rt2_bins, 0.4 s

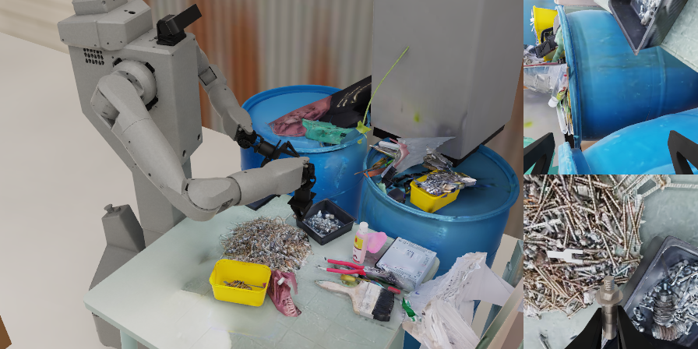R 552 26 91, -1 -1 -100, 16 99 -1, 12. L 444 252 163, 93 0 -37, -37 1 -93, 89. Camera 949 -1442 1317, -29 77 -56, 94 35 0

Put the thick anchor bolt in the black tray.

0 156 163 126 128 127 117 236 128 128 128 128 128 128 3
